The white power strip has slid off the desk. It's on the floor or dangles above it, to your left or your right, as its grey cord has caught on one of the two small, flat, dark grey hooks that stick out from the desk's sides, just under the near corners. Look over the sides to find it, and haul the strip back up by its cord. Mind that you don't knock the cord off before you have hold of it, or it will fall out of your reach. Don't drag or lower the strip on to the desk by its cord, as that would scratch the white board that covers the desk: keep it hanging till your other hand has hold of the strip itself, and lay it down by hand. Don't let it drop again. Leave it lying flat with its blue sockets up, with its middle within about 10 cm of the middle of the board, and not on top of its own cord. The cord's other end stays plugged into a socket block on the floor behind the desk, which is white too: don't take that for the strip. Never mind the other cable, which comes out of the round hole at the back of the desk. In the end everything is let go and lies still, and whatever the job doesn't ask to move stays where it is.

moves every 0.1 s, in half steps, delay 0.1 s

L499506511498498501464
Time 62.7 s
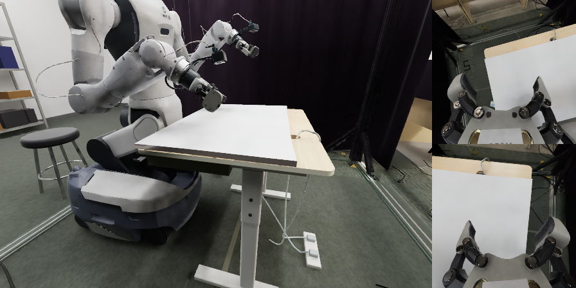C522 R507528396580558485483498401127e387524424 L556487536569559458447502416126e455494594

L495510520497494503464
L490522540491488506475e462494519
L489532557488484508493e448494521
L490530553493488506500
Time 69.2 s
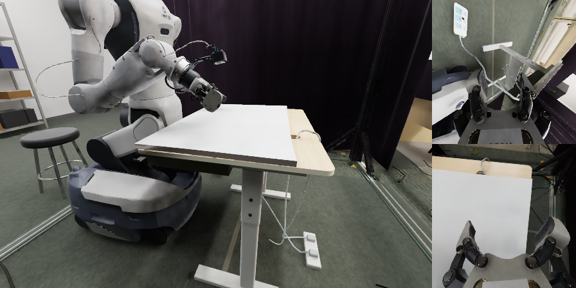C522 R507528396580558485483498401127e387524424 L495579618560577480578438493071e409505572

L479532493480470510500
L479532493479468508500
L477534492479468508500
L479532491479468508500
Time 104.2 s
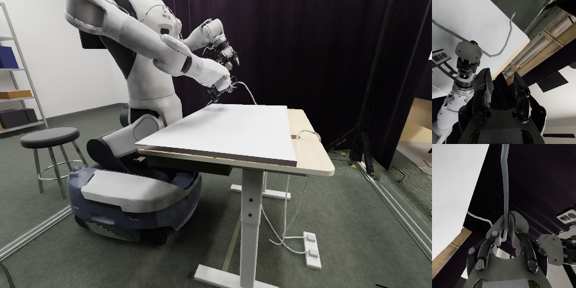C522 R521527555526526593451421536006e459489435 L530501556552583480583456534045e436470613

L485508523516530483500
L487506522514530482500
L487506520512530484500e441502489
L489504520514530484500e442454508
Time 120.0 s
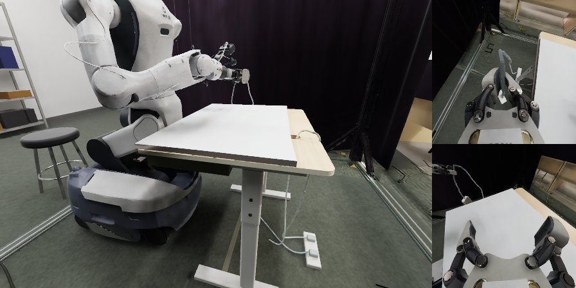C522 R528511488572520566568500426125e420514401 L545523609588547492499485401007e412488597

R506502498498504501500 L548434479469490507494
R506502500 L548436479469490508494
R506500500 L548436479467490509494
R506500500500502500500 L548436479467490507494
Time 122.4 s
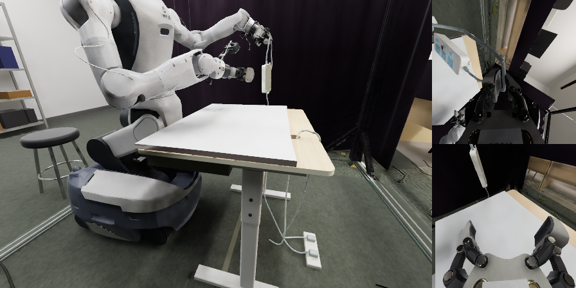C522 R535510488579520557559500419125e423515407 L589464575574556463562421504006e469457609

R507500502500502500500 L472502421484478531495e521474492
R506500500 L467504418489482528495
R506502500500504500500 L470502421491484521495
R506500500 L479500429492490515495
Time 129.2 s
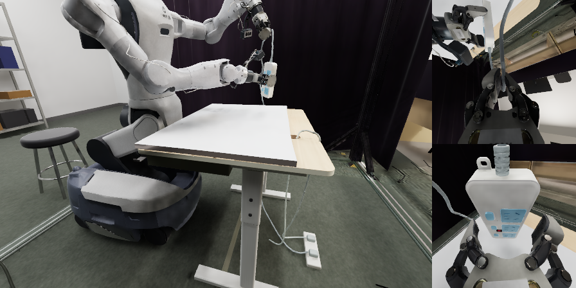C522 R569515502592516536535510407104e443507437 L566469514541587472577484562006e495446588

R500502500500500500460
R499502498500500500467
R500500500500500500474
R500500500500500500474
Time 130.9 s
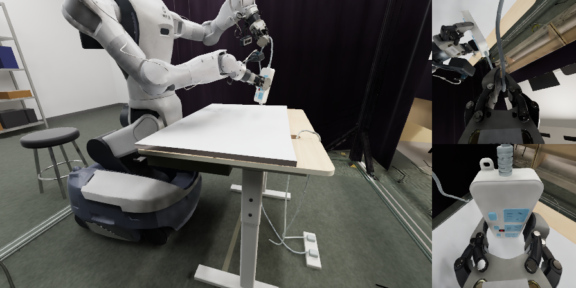C522 R560522497582543539542502409077e444507429 L565478514547584472581472551006e491449593

R463506485477486523490 L484560509512514491495
R464504481477486523490 L481560507512516491495
R464506483477486523490 L481560507514516492495
R466506480477486523490 L481562507514516492495
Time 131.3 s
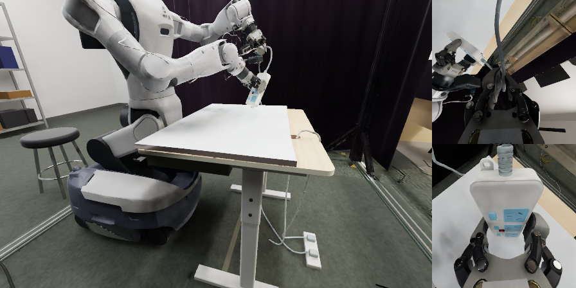C522 R551527492567564536550496414077e447503424 L563487515551582473583461540006e487450597

R464508483478486525490 L481562505512516491495e482500517
R466510480478488525490 L479562508512514491495
R466510482477486523490 L479562508512514492495
R464510483478486525490 L479560508512516492495
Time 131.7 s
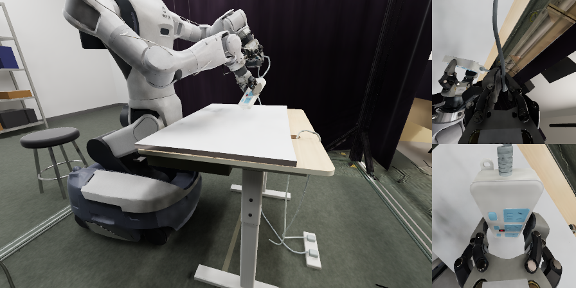C522 R543531487550582529559493419077e452498423 L561498516555579474583451528006e484451600

R464512481476486525490 L479560508512516492495
R466512480476486525490e532454495 L479560508512516492495
R464514481478486525490e531450493 L479562508512516492495
R468512474475488523490 L479562508511514493495
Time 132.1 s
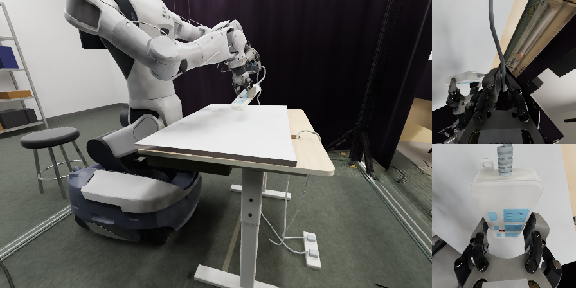C522 R534535483529594519568494427077e457491423 L558508516559576473581443515006e481452602

R465516477474488526490 L479564508510514491495
R469516471471486524490 L480564510512514491495
R472518464471486522490 L478566510512514492495
R470522465471488522490 L479566508512514492495
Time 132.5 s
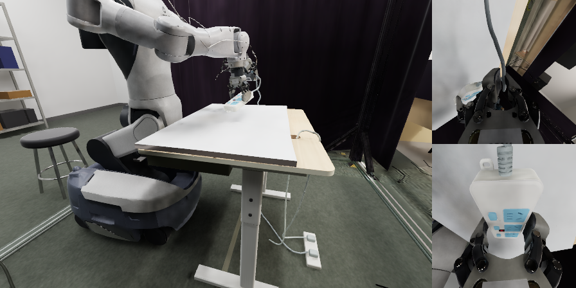C522 R526539479508600505575497434077e464477423 L556518517562573472576435502006e480454603

R473522470476490519490 L481560507511512495495
R482518472479490516490 L483556507507510496495
R485518477483492513490e510466537 L489548505505508496495
R488520480484494511490 L488550508508506498495
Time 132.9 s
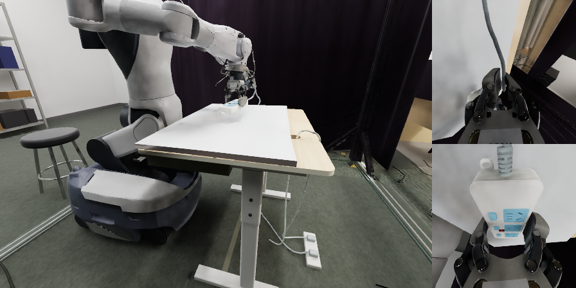C522 R520544475493599491580500440077e467467428 L554528518564571471572431492006e479457603

R494526485489496507490 L491546505506504498495e495524497
R496530493495498504490 L493546504e495526497
R496522499e502492514 L495530504
R498518501e502488514 L497524503
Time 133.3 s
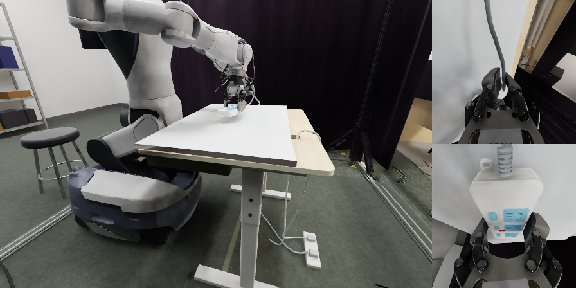C522 R518549473489598486581501442077e468466434 L553536518564571471571431488006e479461602

R506516492 L498524501
R503518495 L496526501
R500514500 L495522504
R501512502 L495518504
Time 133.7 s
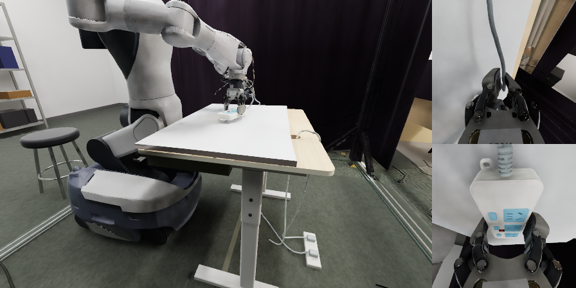C522 R518553473489598485581500442077e468466435 L553539518565571471571430488006e479462601

R500512500e501492510 L497518503
R498512501e501492510 L496520501
R505508495 L494518502
R503506497 L495514504
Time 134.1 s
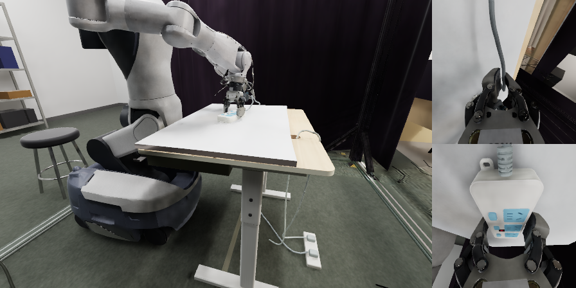C522 R518555473489598485582501442077e468466437 L553542518565571471571430488006e479463601

R500508500 L494514502
R500506500 L494512502
R500506500 L494510502
R500506500 L494508502
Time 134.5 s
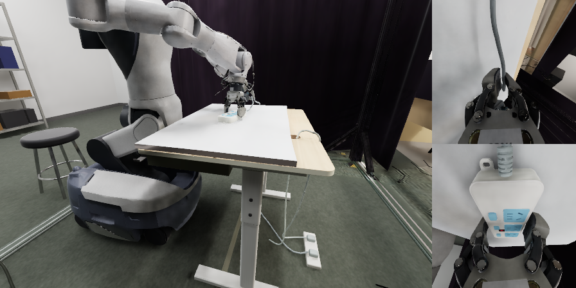C522 R518555473489598485582500442077e468466438 L553543518565571471571430488006e479464600

R498506501 L494506500
R498506499 L494506500
R498506499 L494506502
R498506501 L496504501
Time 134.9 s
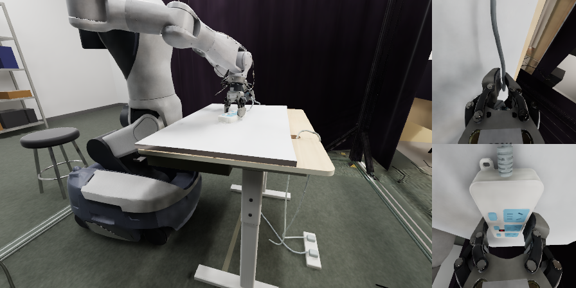C522 R518556473489598485582500442077e467466438 L553543519565571471571430488006e479464600

R498506501
R498506499
R498506499
R498506501
R498506501
R498506499
R498506499 L500500500500502500540
R498506501 L500500500500502500540
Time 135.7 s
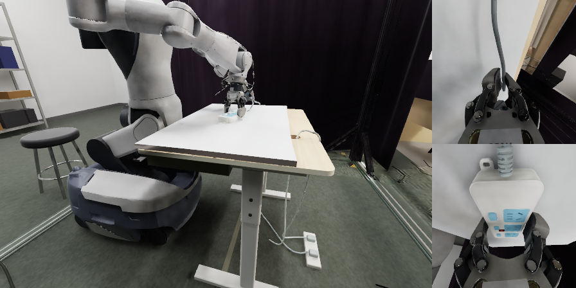C522 R518556473489598485582500442077e468466438 L552544519564571471571431488010e479464600

R498506501 L501500502500500500530
R498506499 L502500501499500498511
R498506499
R498506501
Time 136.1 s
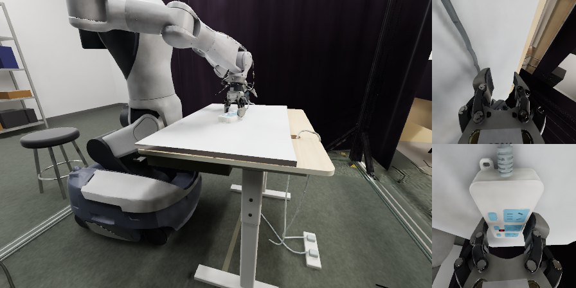C522 R518556473489598485582500442077e468466438 L552544518564571471571430487044e479464600

R498506501
R498506499
R498506499500500500529
R498506501500500500529
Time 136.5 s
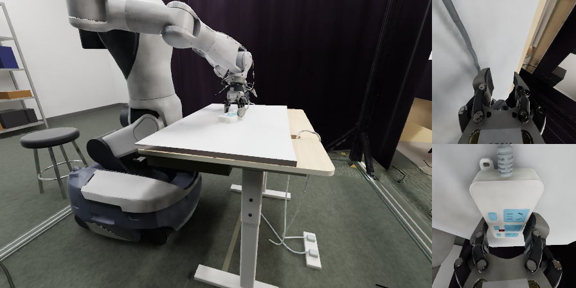C522 R518556473489598485582500442079e467466438 L552544518564571470571430487044e479464600

R498504499500500500523
R502500499500500500506
hold
hold
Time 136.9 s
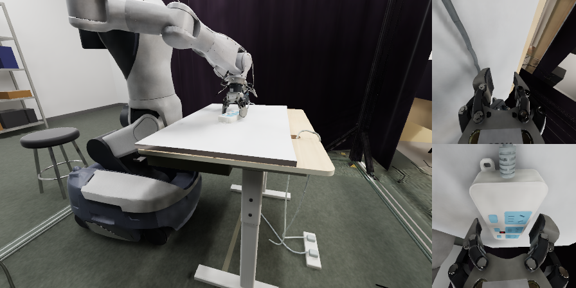C522 R518557473489598485582500442103e467466438 L552544518564571470571430487044e479464600

hold
R500488500 L493492504
R500478500 L487486506
R500450500 L472468510
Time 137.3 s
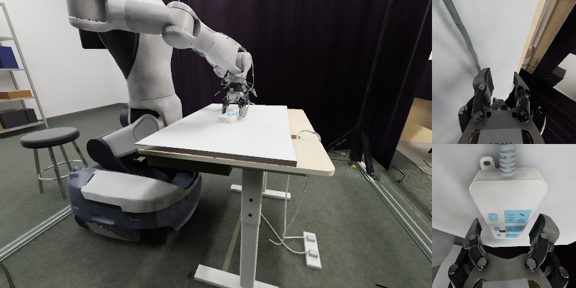C522 R518555473489598485582500443103e468465437 L552543519565571471570430487044e478463602

R499430498 L459454515
R494416479 L457442524
R485410459 L458436530
R475416440e493412421 L468438534
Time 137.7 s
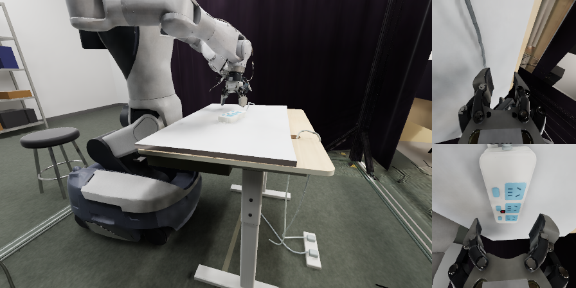C522 R516542470488598485582501442103e468457429 L544534524564571471571431487044e473455607

R472424435e483410424 L474442532
R479446439 L482456524
R488466462 L490470515
R488478478 L494480508
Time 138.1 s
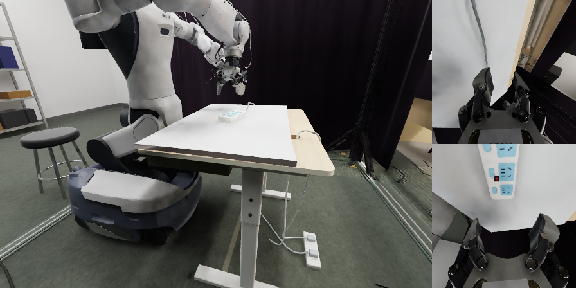C522 R511529458489598485582500442103e466443416 L540525530564571471571430488044e466445612

R491482482e491454496 L495484505
R494484487e491450506 L495486504
R501486481 L496488501
R499492490 L498492499
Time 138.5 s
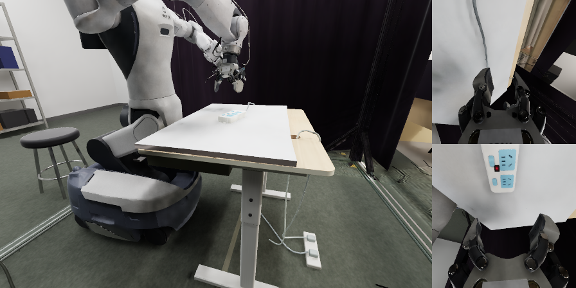C522 R509526455489598485582501442103e464436414 L539522532565571471571430487044e464442613

R496492495 L498492499
R496492493e493464512 L496492501
R498490492e492458517 L496490501
R502488483 L496490501
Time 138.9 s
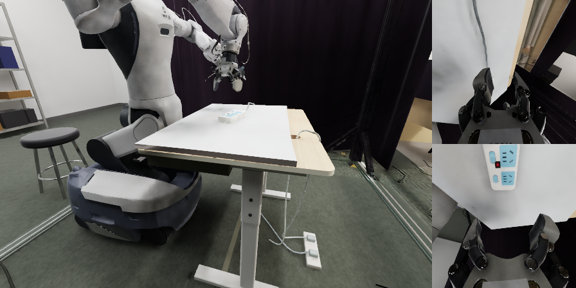C522 R508525454488598486582501442103e463432414 L538521533565571471571430487044e463441613

R501492489 L498492499
L499496498
Re499488511 L499498496
Re499488511 L499498496
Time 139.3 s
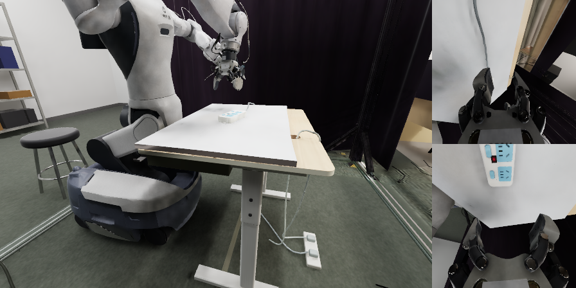C522 R508524452489598485582501442103e463429415 L538521533565571471571430487044e462440614

L499496496
L499496496
L501498498
hold
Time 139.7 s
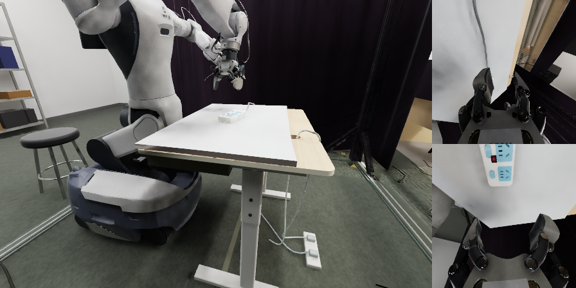C522 R508524452489598485582500442103e462428415 L538520533564571471571430487044e462440614

hold
hold
hold
hold
hold
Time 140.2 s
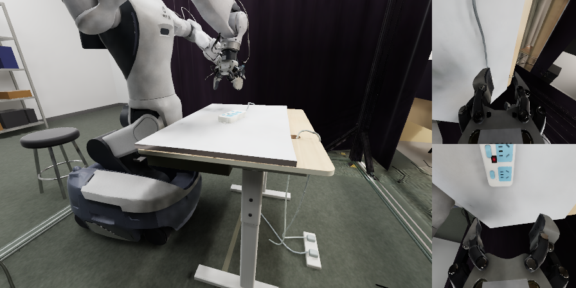C522 R508524452489598485582500442103e462428416 L538520533564571471571430487044e462440614

hold
hold
hold
hold
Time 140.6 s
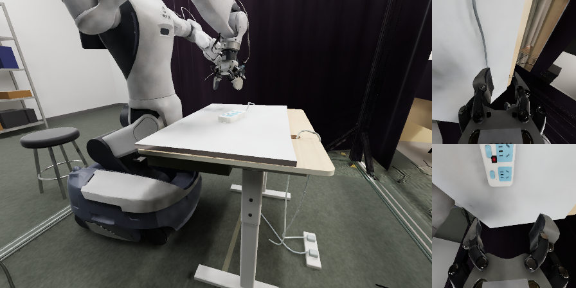C522 R508524452489598485582500442103e462428416 L538520533564571471571430487044e462440614

hold
hold
hold
hold
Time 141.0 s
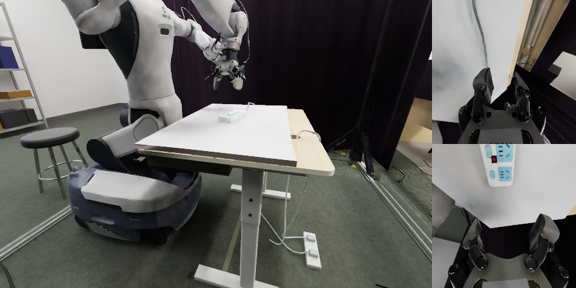C522 R508524452489598485582500442103e462428416 L538520533564571471571430487044e462440614

done
